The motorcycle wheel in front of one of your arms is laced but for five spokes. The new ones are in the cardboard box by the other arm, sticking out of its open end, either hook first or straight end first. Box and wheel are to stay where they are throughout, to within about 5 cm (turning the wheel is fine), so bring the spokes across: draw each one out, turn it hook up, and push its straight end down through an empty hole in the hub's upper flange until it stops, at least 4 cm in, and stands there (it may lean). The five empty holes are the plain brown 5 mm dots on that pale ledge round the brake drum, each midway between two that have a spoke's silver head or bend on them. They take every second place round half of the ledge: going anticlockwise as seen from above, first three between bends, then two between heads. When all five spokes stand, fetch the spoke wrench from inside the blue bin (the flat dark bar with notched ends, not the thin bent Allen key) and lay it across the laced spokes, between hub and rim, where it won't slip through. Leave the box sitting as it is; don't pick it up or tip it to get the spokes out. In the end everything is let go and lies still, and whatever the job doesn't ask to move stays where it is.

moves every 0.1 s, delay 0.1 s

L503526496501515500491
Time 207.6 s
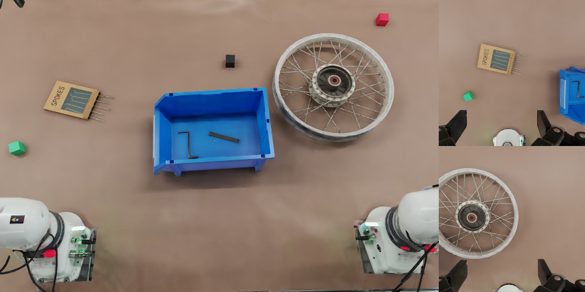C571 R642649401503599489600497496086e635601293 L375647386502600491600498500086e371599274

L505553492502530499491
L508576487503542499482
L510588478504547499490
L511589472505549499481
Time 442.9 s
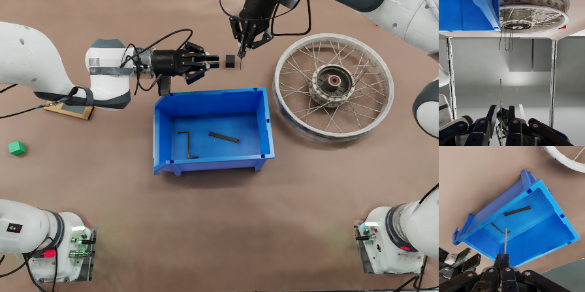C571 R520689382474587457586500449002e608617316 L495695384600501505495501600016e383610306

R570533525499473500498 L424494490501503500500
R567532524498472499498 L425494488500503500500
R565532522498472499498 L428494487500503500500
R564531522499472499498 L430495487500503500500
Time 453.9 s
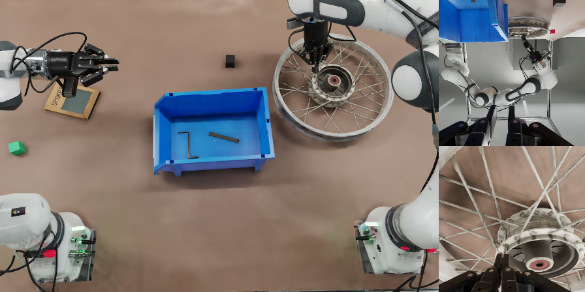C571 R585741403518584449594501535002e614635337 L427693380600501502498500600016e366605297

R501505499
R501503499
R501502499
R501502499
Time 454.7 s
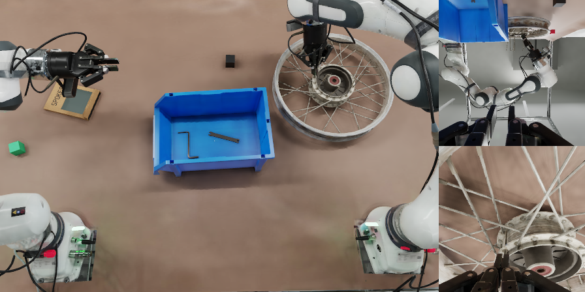C571 R585743402518584450594501535002e614636337 L427693380600501502498500600016e366605297

R501497499
R501496499
R501498499
R501500499
R501501499
R501503499
R501503499500500500524
R501502499500500500524
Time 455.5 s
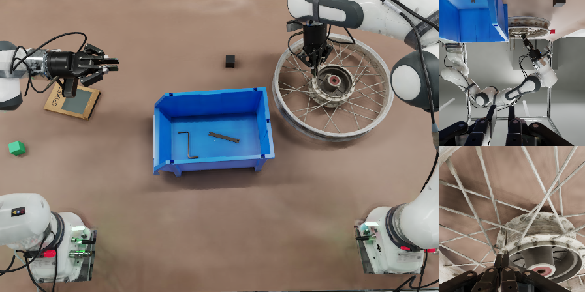C571 R585744403518585450594501535009e614636337 L427693380600501502498500600016e366605297

R501502499500500500524
R501500496499500500510
R500499496
R499498495
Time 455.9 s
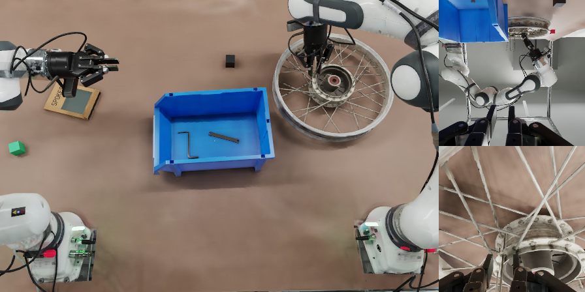C571 R586745403518585451594500535026e614636337 L427693380600501502498500600016e366605297

R499498495
R499498495
R499498495
R499498495
R499498495
R499498495
R499498495
R497489503
R494480511
R492467518
R491457524
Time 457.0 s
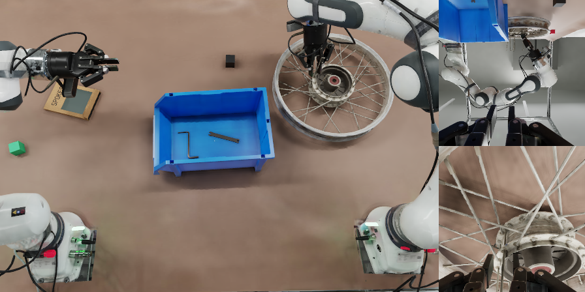C571 R585741403519584450594500535026e613635337 L427693380600501502498500600016e366605297

R491446524502500501500
R492440522503500502500
R488440514504498503500
R484441506505496505500
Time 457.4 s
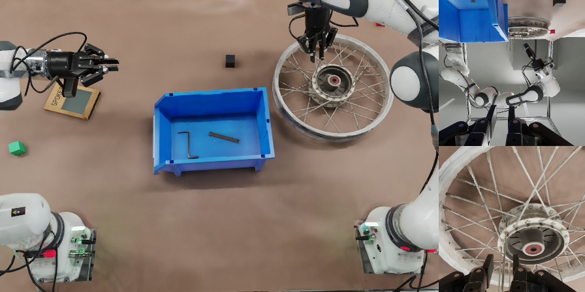C571 R583722408519586453593500536026e613633334 L427693380600501502498500600016e366605297

R470452492508491509500
R459463479510486512500
R446478464513481516505
R440488452515478517505
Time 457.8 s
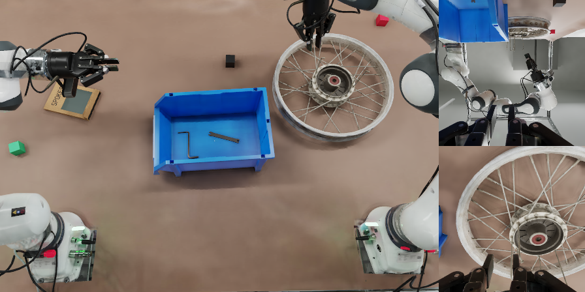C571 R569711404514593465587506549028e613623325 L427693380600501502498500600016e366605297

R439496444516477518507
R441499441516476518500
R444503443516477518500
R445506446516478517500
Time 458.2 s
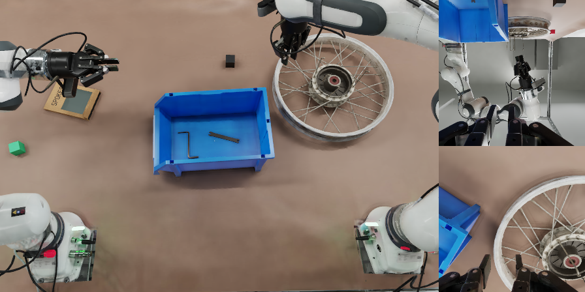C571 R550712390505598480573510567033e614611311 L427693380600501502498500600016e366605297

R444510449515479517500
R442512451515479517500
R440514452514480516500
R439514454514480516500
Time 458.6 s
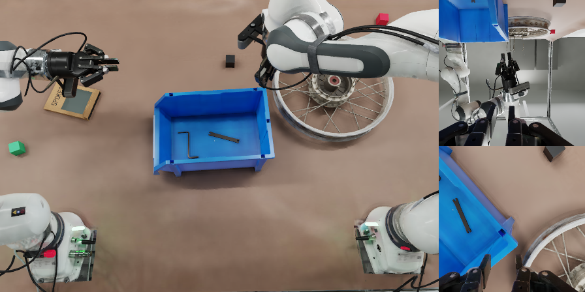C571 R532717373491599495555509583033e615605298 L427693380600501502498500600016e366605297

R438514455514480516500
R438514457514480516500
R445519463512483514500
R451524469510485513500
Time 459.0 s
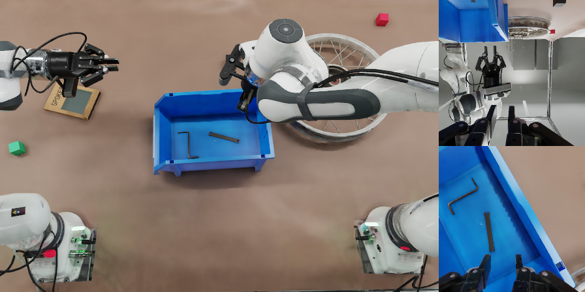C571 R514724358477597505537504593033e613604293 L427693380600501502498500600016e366605297

R462535480507489510500
R469546490505491507500
R477555500503494505500
R481560506502497503500
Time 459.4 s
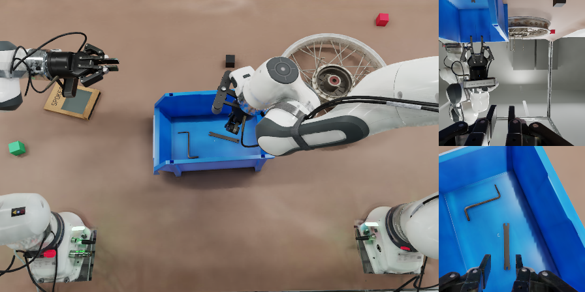C571 R507738350469595508526500597033e608608298 L427693380600501502498500600016e366605297

R484554509
R485545509
R484526509
R483510510
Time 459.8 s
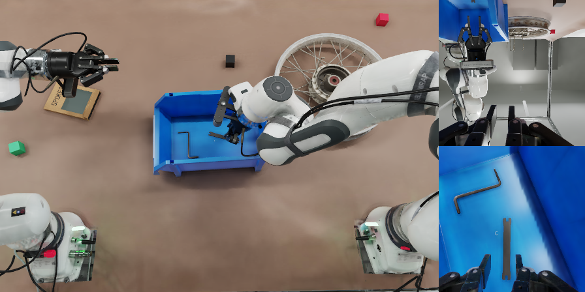C571 R508753349469595508525501597033e602612304 L427693380600501502498500600016e366605297

R483498511501501503500
R483494511501501503500
R484494511
R485495510
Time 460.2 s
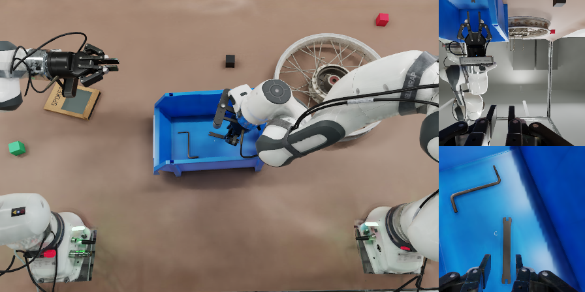C571 R507753350469595508525500597033e601614306 L427693380600501502498500600016e366605297

R485495509
R485495509
R485495509
R485495509
R486495509
R487497508
R491500505
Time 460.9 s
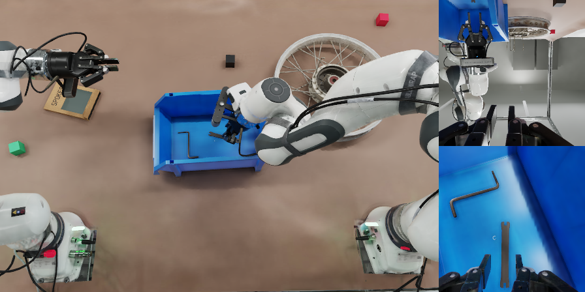C571 R505751352467594509526500597033e601614306 L427693380600501502498500600016e366605297

R493502503
R494503502
R494503502
R494502502
R494502502
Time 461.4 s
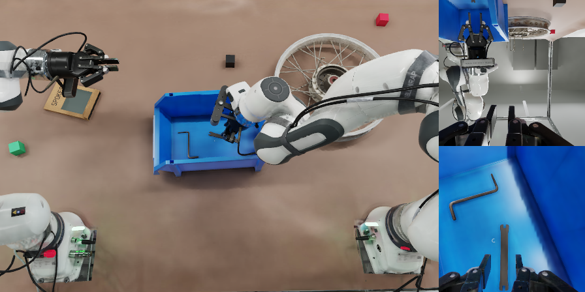C571 R505751352467594509526500597033e601614306 L427693380600501502498500600016e366605297

R495502502
R496502502
R496501501
R497501501
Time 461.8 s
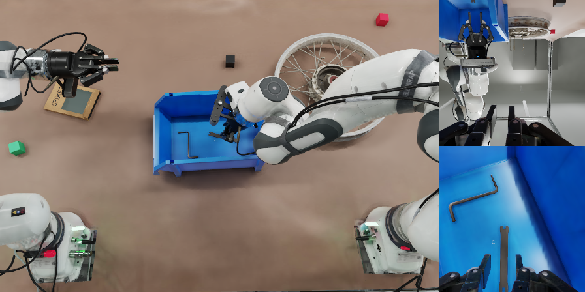C571 R504751352467594509526500597033e601614307 L427693380600501502498500600016e366605297

R498500501
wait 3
R499503500
R500506499
R500507500500501500500
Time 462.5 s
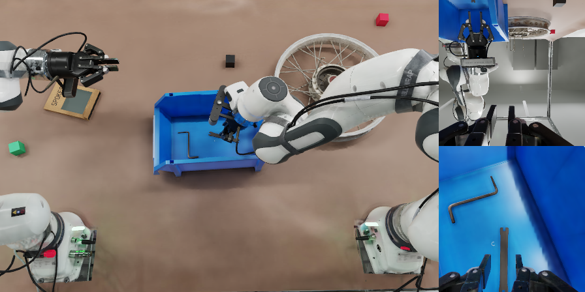C571 R504752352467594508526500597033e600615307 L427693380600501502498500600016e366605297

R499508500
R499509501
R499508501501501500500
R500509502
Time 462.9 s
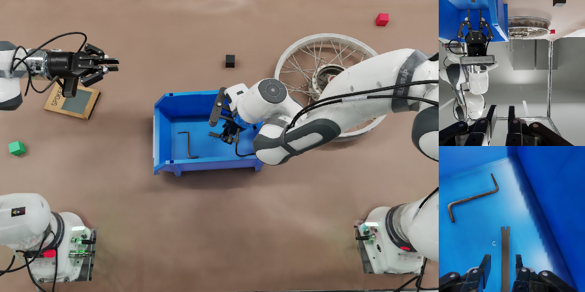C571 R504754351467594508527501596033e599616308 L427693380600501502498500600016e366605297

R500509502501502500500
R499509501
R499509501
R499510501501502499500
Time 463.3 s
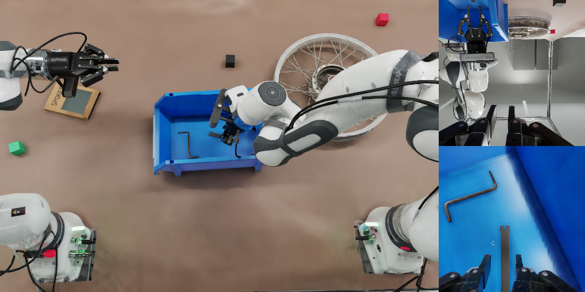C571 R504757351467594508528501596033e598617309 L427693380600501502498500600016e366605297

R499509502
R499509502
R499509502
R500509503
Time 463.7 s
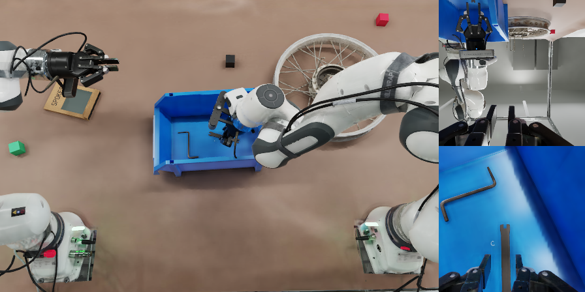C571 R503760351468594509529501596033e596619309 L427693380600501502498500600016e366605297

R500509503
R500510503
R500508503
R500508502
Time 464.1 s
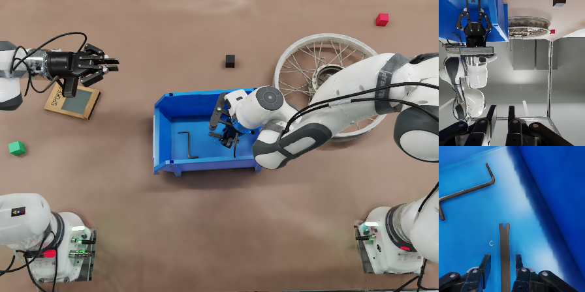C571 R504762351468594509529501596033e595620310 L427693380600501502498500600016e366605297

R500508502
R500508502
R500509502
R501508502
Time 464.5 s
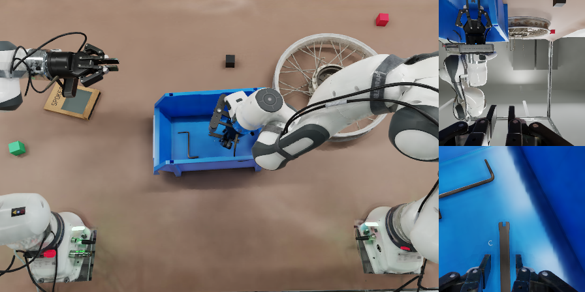C571 R504764351468594509529501596033e594621311 L427693380600501502498500600016e366605297

R501507502
R502507502
R503508501
R503508501
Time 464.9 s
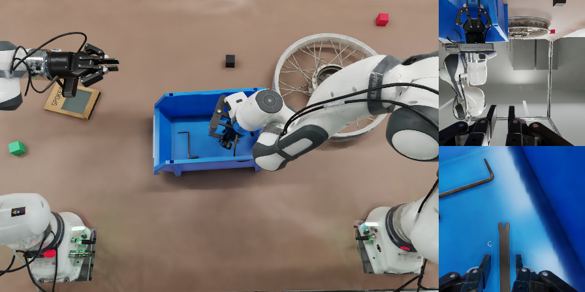C571 R503765351467594509529501596033e593622311 L427693380600501502498500600016e366605297

R500500500500500500500
hold
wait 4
R500499500500500500467
R500499500500500500467
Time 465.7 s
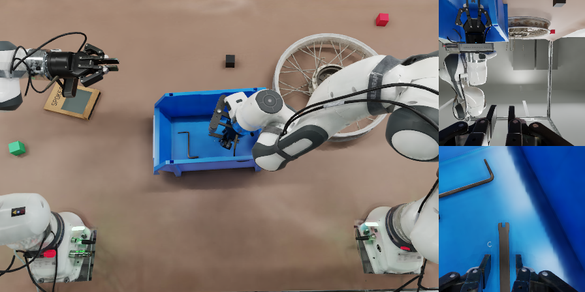C571 R503765351467594509530501596032e593622311 L427693380600501502498500600016e366605297

R500500500500500500469
R501501499500500500485
R501501499500500500487
R501500499500500500487
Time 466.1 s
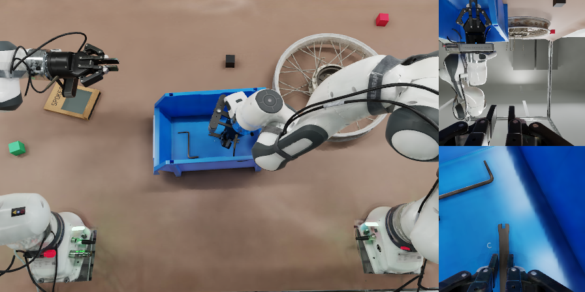C571 R503764351467594509530501596013e594621311 L427693380600501502498500600016e366605297

R501500499500500500487
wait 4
R501490499
R501479499
R502460499
R503442500
R507426501
R510416500
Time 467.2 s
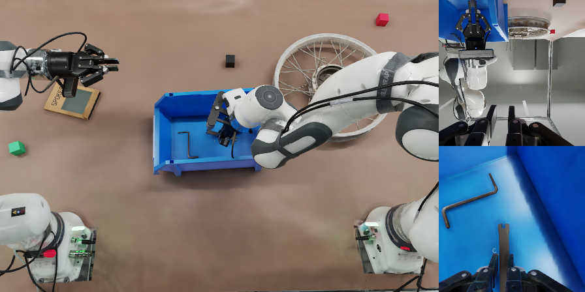C571 R500754352465593509530502595013e598617308 L427693380600501502498500600016e366605297

R517417502
R524422503501498497490
R535435509501496497490
R543446515501495498490
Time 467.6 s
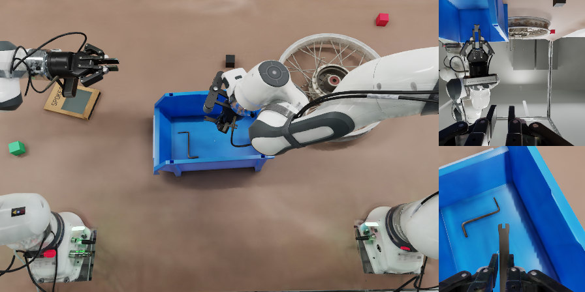C571 R501730354465593509530502595013e608608299 L427693380600501502498500600016e366605297

R554459524501494498490
R562467530501494498490
R568474535501493498490
R571478538501492499490
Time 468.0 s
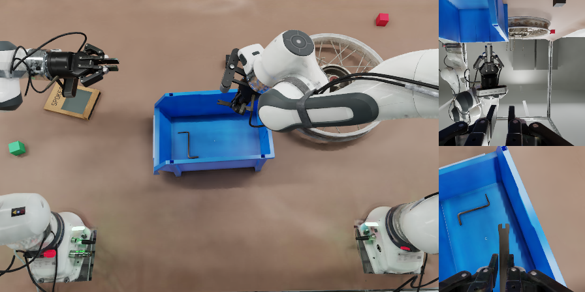C571 R516720365466594507524501597013e616603292 L427693380600501502498500600016e366605297

R572479540501492499490
R572479540500491499490
R571479539500491500490
R567479539500491501490
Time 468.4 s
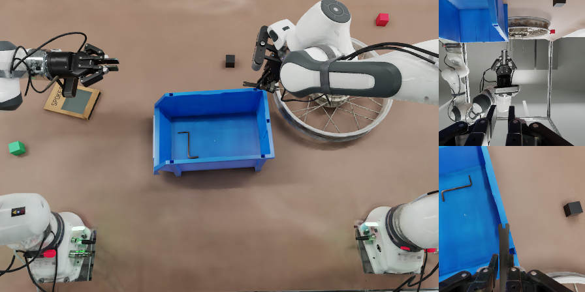C571 R540716381467594505516500599013e621601290 L427693380600501502498500600016e366605297

R563479541500491501490
R561481542500491501490
R560484543500491502490
R559487545499490502490
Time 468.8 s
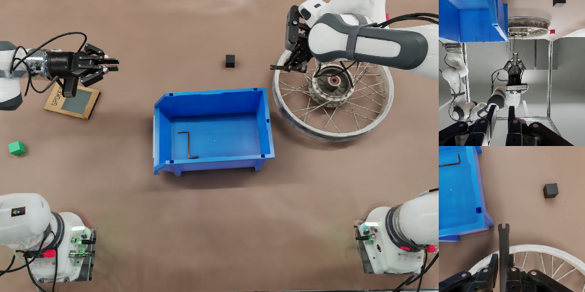C571 R559713393468595504509499600013e624601291 L427693380600501502498500600016e366605297

R558492547499490503490
R557495550499490503490
R557499551499490502490
R557500552499490502490
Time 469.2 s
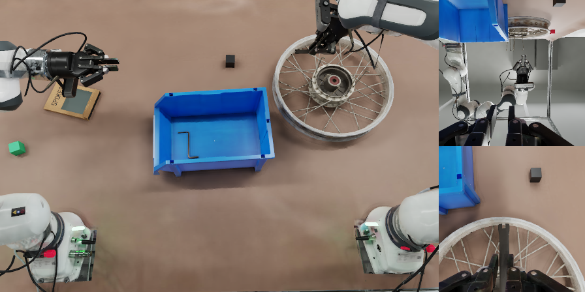C571 R580711409466594501501499600013e628603299 L427693380600501502498500600016e366605297

R552506548499491501490
R548511544499491500490
R538521535499492500490
R530529528499492500490
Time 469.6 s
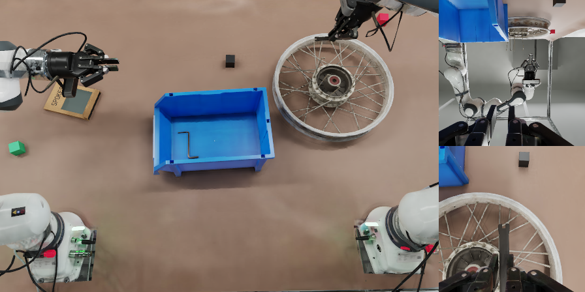C571 R594714420466594499496499600013e631607309 L427693380600501502498500600016e366605297

R519540519499494500490
R512548513499495500490
R506554509500496499490
R503557507501497499490
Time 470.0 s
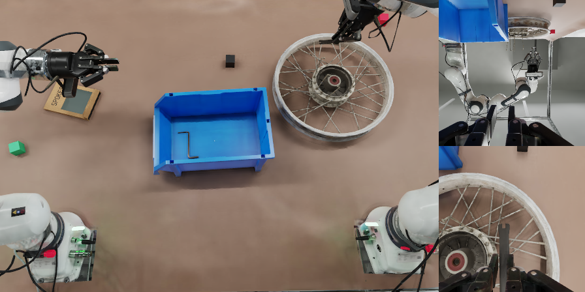C571 R599728424465594496493501600013e633613318 L427693380600501502498500600016e366605297

R501550506501497499490
R499543503501497500490
R498530502501497500490
R498520502502497500490
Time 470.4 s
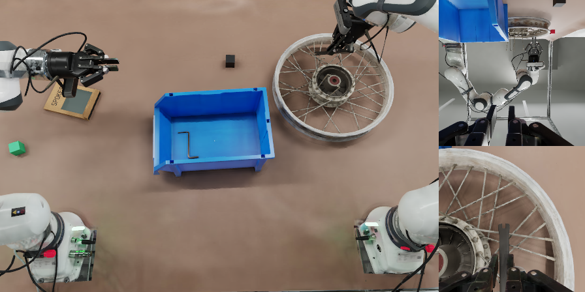C571 R600744424466594495492502600013e633618325 L427693380600501502498500600016e366605297

R498511503502498500490
R498506503
R498503502
R497503502
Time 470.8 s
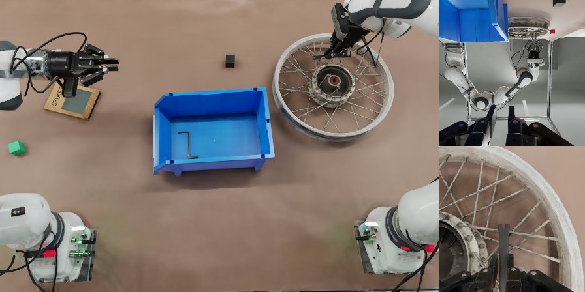C571 R600748425466594496492502600013e633620327 L427693380600501502498500600016e366605297

R497502502
R497502502
R498502501
R498502501
R498502501
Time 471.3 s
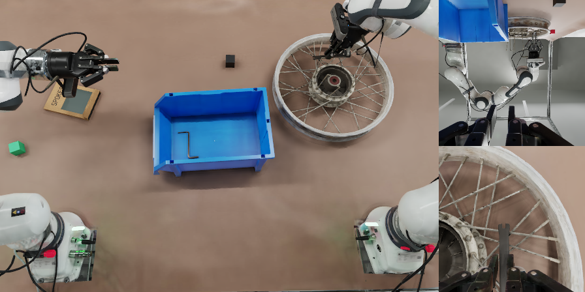C571 R600748425466594496491501600013e633620327 L427693380600501502498500600016e366605297

R498502501
R498502501
R498502501
R498502501501499500515
R498502500501499500515
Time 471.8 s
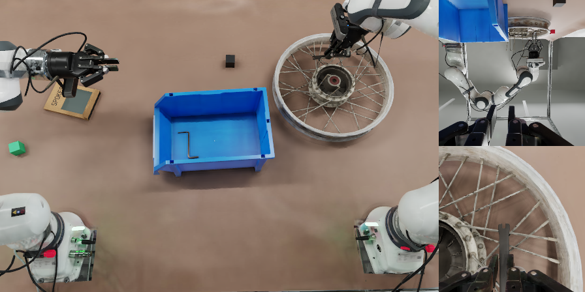C571 R599748425466594496491501600013e633620327 L427693380600501502498500600016e366605297

R499501500500499500515
R500501499500499500506
hold
R501498501
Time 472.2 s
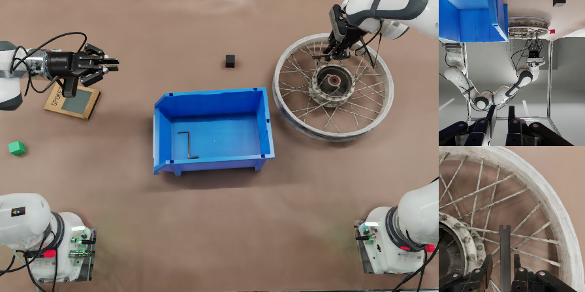C571 R599749425466594496490501599028e633621328 L427693380600501502498500600016e366605297

R501497501
R501497501
R501497501
R501497501
R501497501
R501488501
R501478501
R501465503
R501454503
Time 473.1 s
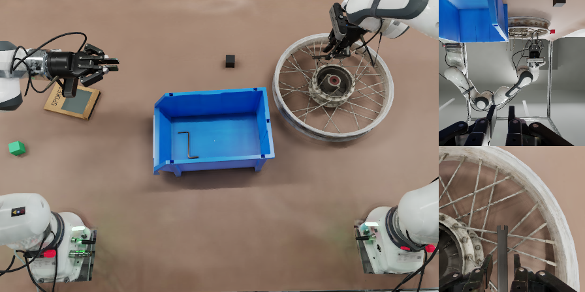C571 R599746427466594497490499599028e633620327 L427693380600501502498500600016e366605297

R501441507499501500509
R502433510498501500509
R503428514497502499515
R504427516497502498507
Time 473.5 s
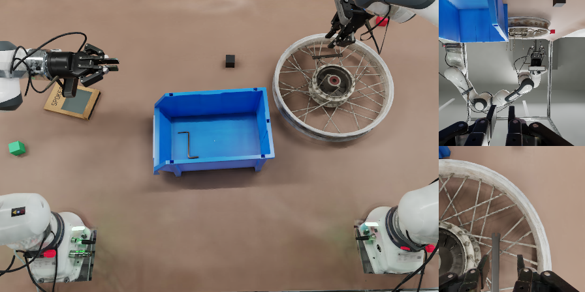C571 R597729431464593498488498599037e633617324 L427693380600501502498500600016e366605297

R505428518497502498513
R505430519497502498507
R507453513497502497506
R508474506497502497500
